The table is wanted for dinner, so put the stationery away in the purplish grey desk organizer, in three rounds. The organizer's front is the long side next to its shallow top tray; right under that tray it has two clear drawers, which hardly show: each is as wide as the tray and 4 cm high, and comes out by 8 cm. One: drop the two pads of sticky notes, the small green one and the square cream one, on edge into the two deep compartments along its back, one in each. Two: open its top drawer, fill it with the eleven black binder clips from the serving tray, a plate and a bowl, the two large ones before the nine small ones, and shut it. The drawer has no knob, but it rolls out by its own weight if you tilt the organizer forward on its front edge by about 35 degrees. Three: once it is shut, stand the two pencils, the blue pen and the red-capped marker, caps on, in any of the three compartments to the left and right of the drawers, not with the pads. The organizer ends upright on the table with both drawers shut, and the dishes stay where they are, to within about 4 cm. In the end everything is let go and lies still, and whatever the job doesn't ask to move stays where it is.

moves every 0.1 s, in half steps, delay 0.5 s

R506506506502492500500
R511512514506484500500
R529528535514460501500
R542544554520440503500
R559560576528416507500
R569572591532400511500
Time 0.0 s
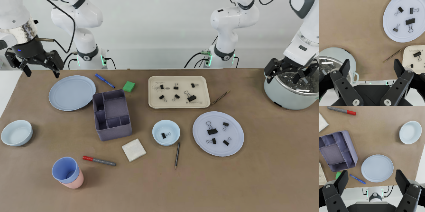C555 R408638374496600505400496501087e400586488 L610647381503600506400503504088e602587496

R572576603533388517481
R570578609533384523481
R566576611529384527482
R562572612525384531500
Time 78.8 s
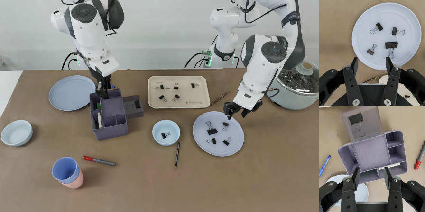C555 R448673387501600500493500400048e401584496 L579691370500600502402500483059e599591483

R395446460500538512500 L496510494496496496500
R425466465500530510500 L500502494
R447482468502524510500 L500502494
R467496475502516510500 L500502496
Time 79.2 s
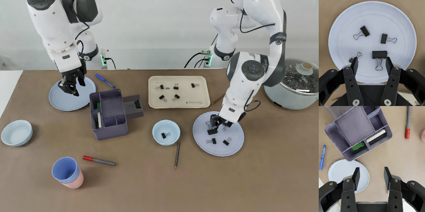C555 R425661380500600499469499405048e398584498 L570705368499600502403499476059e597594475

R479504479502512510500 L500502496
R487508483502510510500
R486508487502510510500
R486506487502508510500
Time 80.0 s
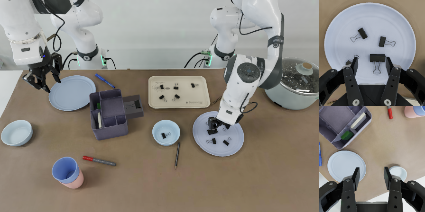C555 R409651375499600498453498412048e397584496 L569707367500600500404500474059e597595474

hold
hold
R502498502
hold
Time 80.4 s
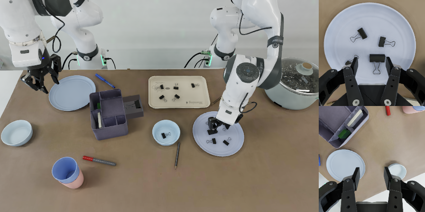C555 R408651374496600499450497413048e397585494 L569707367500600500404500474059e597595474

hold
hold
hold
hold
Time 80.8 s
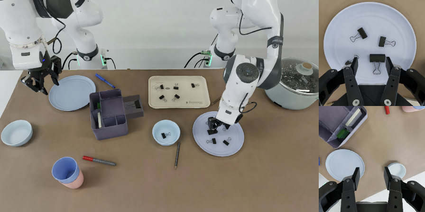C555 R408652373494600499449496414048e398585493 L569707367500600500404500474059e597595474

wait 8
L492506506
L483514513
L475534523
L467550529
L471556525
L477558519
L486548509
L490540504
L492524500
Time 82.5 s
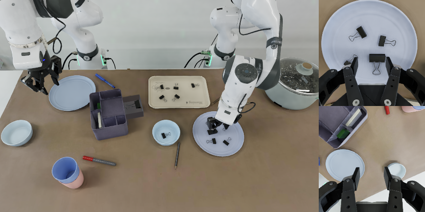C555 R408651373494600499449496414048e398585493 L568710368500600500404500474059e597595474

L492512500
L492504500
L494500500
L494500500
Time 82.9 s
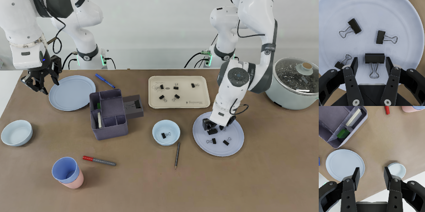C555 R408651373494600499449496414048e398585493 L565717371500600500403500474059e596596472

L494500500
L494500500
hold
hold
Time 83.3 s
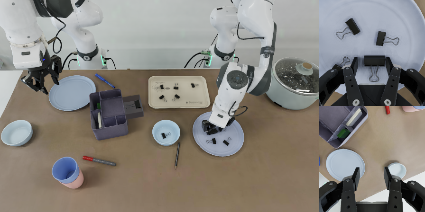C555 R408651374494600499449497414048e398585493 L565720371500600500403500474059e596596471

hold
L504500498
hold
hold
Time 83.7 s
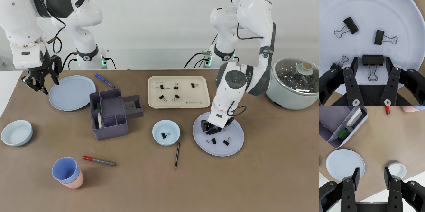C555 R408651374494600499449497414048e398585493 L564720371500600500404500474059e596596471

hold
hold
hold
L498500498500500500460
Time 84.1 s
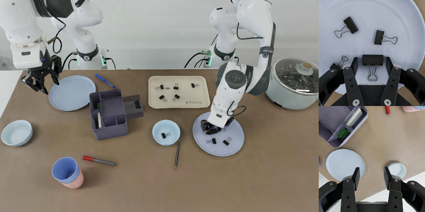C555 R408651374494600499449497414048e398585493 L564720371500600500404500473059e596596471

L500500498500500500460
L500500498500500500460
L500500498500500500460
L500500500500500500460
L500500500500500500460
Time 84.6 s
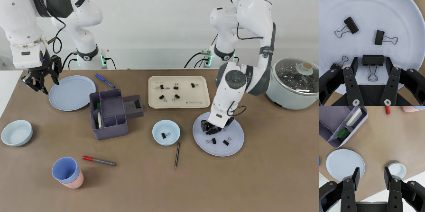C555 R408651374494600499449497414048e398585493 L564720371500600500404500473058e596596471

hold
hold
hold
hold
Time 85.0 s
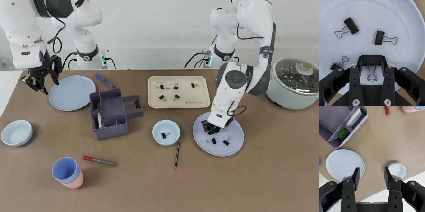C555 R408651373494600499449496414048e398585493 L565720371500600500404500473041e596596471

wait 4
L498484500
L498466500500502500490
L474436505502514500490
L451412514502526500490
L405402528502548500490
L370404539502566500490
L346416548504580500490
L338430550504586500490
L338442546504590500490
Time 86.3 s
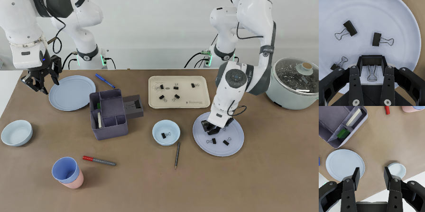C555 R408651373494600499450496414048e398585493 L563716369500600499403500475041e595596472

L338450540504590498490
L337460534504592498490
L333468528504592498490
L329476525506592500490
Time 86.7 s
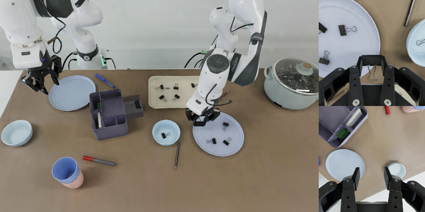C555 R408651373494600499450496414048e398585493 L543704373500600499400500506041e592595475

L327480523506592500490
L333486522506588500490
L341490520506584500490
L363496517506572500490
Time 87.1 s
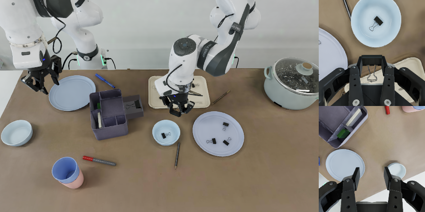C555 R408651373494600499450496414048e398585493 L518695380500600498413502549041e586596475

L381500511508564500490
L418514505508546500490
L444526500506534500490
L470530497506520502490
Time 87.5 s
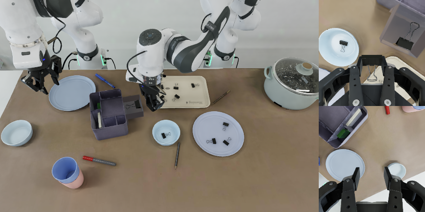C555 R408651373494600499450496414048e398585493 L492692385501600497443503582041e578602468

L488528500506514502490
L494514500504510502490
L496500498502508502490
L490494498502506504490
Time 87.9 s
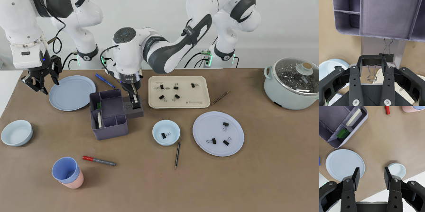C555 R408651373494600499450496414048e398585493 L475694388501600498469502595041e570611462

L484496495502506502490
L480498495502506502490
L474498495502506502490
L480498497502506502490
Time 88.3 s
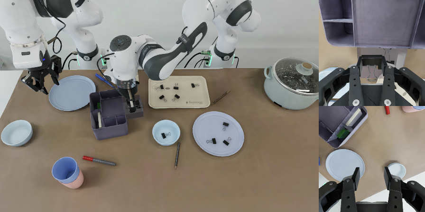C555 R408651373494600499450496414048e398585493 L473699388501600500473501596041e567614460

L488498498504506500490
L496498500504504500490
L498498500504504500490
hold
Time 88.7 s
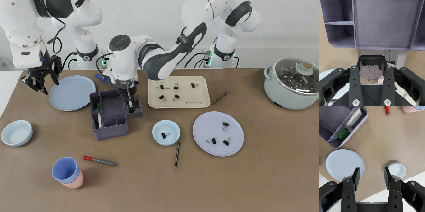C555 R408651373494600499450496414048e398585493 L472699387501600499474501596041e567615459

hold
hold
hold
L498498504
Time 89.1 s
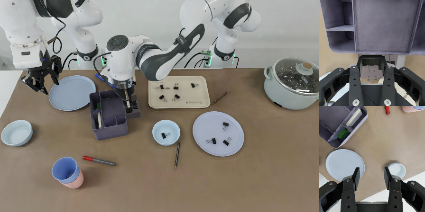C555 R408651373494600499450496414048e398585493 L470699387500600499474501597041e565617459

L498498504
L498498504
L500498504
L500498504
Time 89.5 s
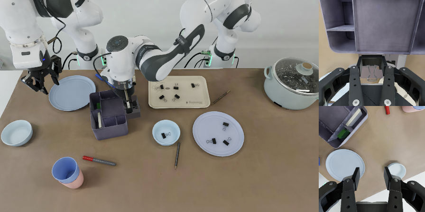C555 R408651373494600499450496414048e398585493 L470699387501600499475501597041e565617459

L502498502502500500514
L502498502502500500508
L502480502502500500508
L502462500
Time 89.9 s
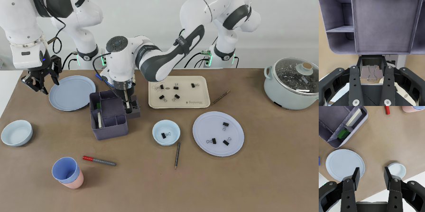C555 R408651373494600499450496414048e398585493 L470699387500600500476500597041e565617458

L528454501500494502500
L554452500500488502500
L608466504500476502500
L658482510500466498500
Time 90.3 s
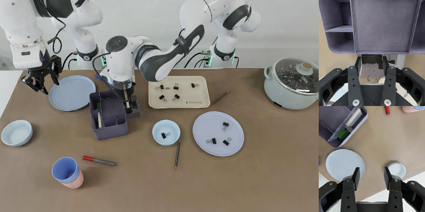C555 R408651373494600499450496414048e398585493 L470699387501600500476500597048e565617458

L694494515498458498500
L713504520496452498500
L719508526496450496500
L721510531496448496500
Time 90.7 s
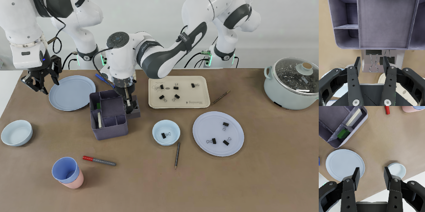C555 R408651373494600499450496414048e398585493 L472693385499600501474499597049e567615459

L717512530494446496500
L715512528494446496500
L713512526492446496500
L709512526492446496500
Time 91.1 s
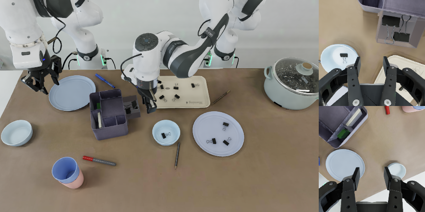C555 R408651373494600499450496414048e398585493 L494692383498600503459497591049e579604465

L705516524494446498500
L703518524494448498500
L695522524494450500500
L685526523494452500500
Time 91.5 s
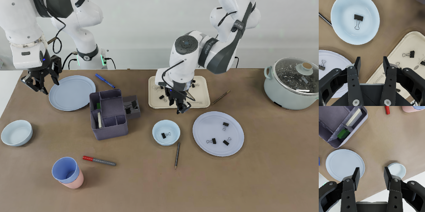C555 R408651373494600499450496414048e398585493 L524693383499600504440497580049e589594477

L657526524494458500500
L633526523494464500500
L593520524494472500500
L565514523494478500500
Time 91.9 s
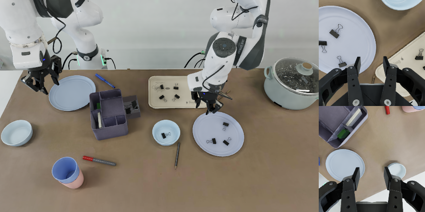C555 R408652373494600499450496414048e398585493 L553695383500600503423498564049e594589487

L537506521494484500500
L521500521494488500500
L513498519494490500500
L513496519494490500500
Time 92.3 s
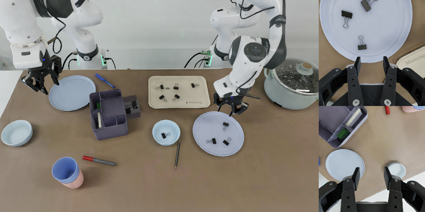C555 R408652373494600499450496414048e398585493 L577699383500600503413499549049e597588490

L513496519494490500500
L513496519494490500500
L513498521496490500500
L509500518498494500500
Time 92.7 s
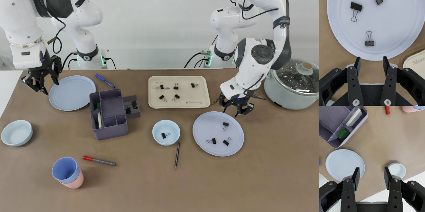C555 R408652373494600499450496414048e398585493 L581701384500600503411499546049e598588491

L505502514
L502504506
L498504500
L498504494
L496502494
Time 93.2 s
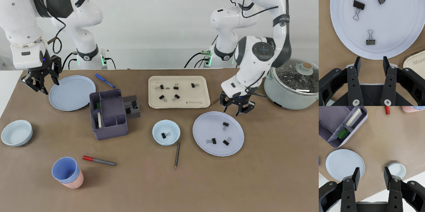C555 R408652373494600499450496414048e398585493 L582701385500600501409500543049e598587493

L496502494
L496502494
L496502494
L496502494
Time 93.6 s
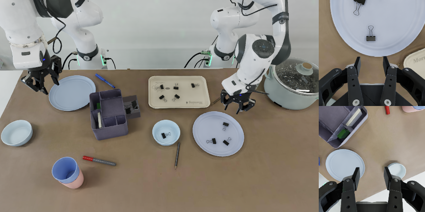C555 R408652373494600499450496414048e398585493 L583700387500600500409500541049e598587496

L496502494
L496502494
L496502494
L498502494
L498502496
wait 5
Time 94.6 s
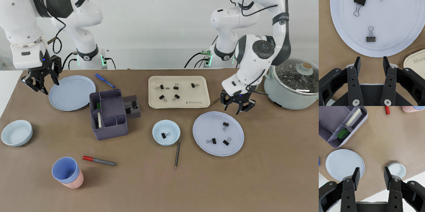C555 R408652373494600499450496414048e398585493 L583701386500600500409500541049e598587495

L498514492
L497530484
L493558470
L492582458
L495590462
L499588468
L501570478
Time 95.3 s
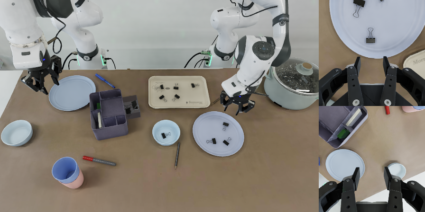C555 R408652373494600499450496414048e398585493 L583701386500600501409499542049e598587493

L505550484
L506526488496500496500
L508508492496500494500
L508500494496500494500
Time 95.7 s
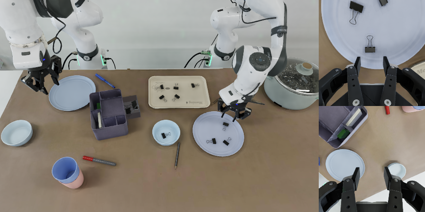C555 R408652373494600499450496414048e398585493 L581711382498600501409498542049e599589486

L510500496496500494500
L510500496496500494500
L510500496496500494500
L508500498
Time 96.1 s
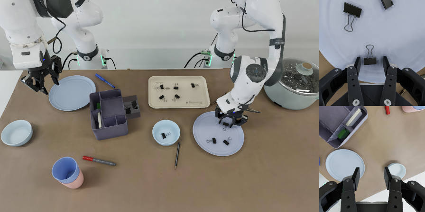C555 R408652373494600499450496414048e398585493 L580719381497600502409497542049e600592479

L504502500
L502502502498500500460
L502502504500500500460
L502502504500500500460
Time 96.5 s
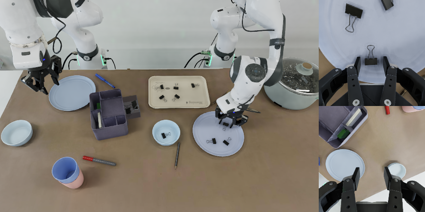C555 R408652373494600499450496414048e398585493 L581719380498600501409498542049e600592479

L502502506500500500471
L500502506500500500476
L500502506500500500476
L500502506500500500476
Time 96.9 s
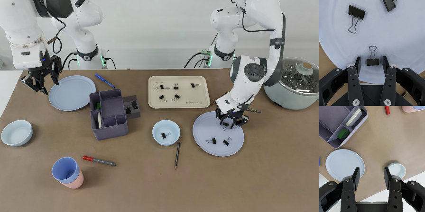C555 R408652373494600499450496414048e398585493 L581719380500600500409500542038e600592479

L500502506
L500502506
L500502506
L500502506
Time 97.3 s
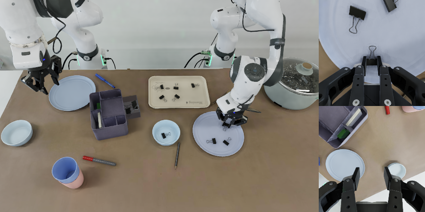C555 R408651373494600499450496414048e398585493 L581719379500600500409500542025e600592480

L500502508
L500502508
L500502508
L500502508
L500502508
L500502508
L500502508
L500502508
L500486508
L500470508
L476440511502496500490
L449410516502492500490
L401394522502482500490
L363392527502476502490
L337402530502472504490
L329416531502472504490
L329428529504470506490
L331436527504470506490
L331440525504470506490
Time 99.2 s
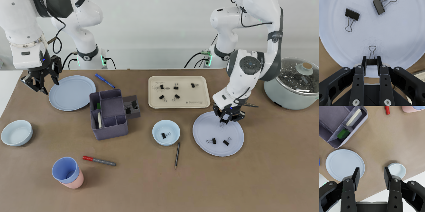C555 R408651373494600499450496414048e398585493 L574711381502600499407502537025e598590484

L329444521506470504490
L327452519506470504490
L325458513506470502490
L324468509506470502490
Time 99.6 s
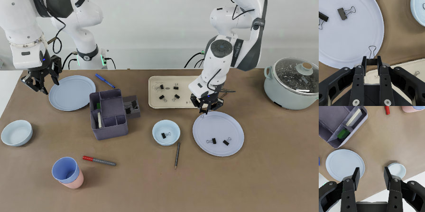C555 R408651373494600499450496414048e398585493 L549700386502600498403502523025e593589489

L322474509506470502490
L320482509508470502490
L320488509508470502490
L332502505508472502490
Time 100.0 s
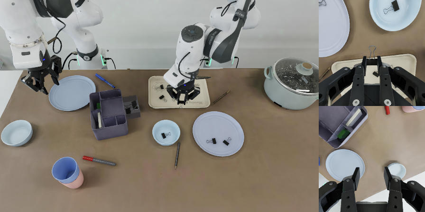C555 R408651373494600499450496414048e398585493 L524693392501600497400501508025e589590488

L346512502508474500490
L382526495506480500490
L414534491506484500490
L453540484506490500490
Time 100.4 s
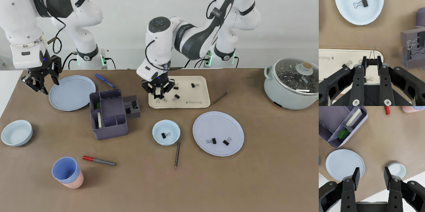C555 R408651373494600499450496414048e398585493 L499689397500600497400500492025e582594480

L479538481504494500490
L491530482
L493522482
L493510486
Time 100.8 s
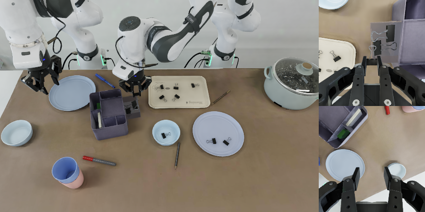C555 R408651373494600499450496414048e398585493 L477693400500600498402500480025e573602472

L494500488
L492496492
L492494494
L490496498
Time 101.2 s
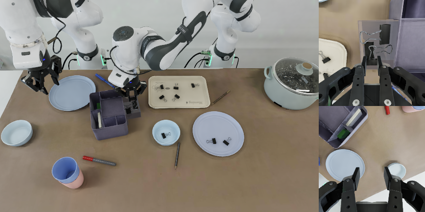C555 R408651373494600499450496414048e398585493 L473700400501600500403501477025e569606468

L490496498
L492496496
L494496494
L496496492
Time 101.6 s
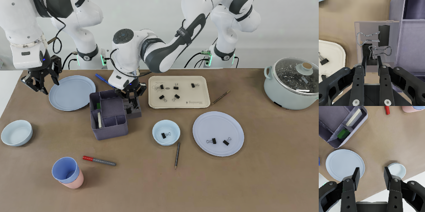C555 R408651373494600499450496414048e398585493 L473702400501600500403501477025e569607467

L496496490
L496496492
L496496492
L496496494
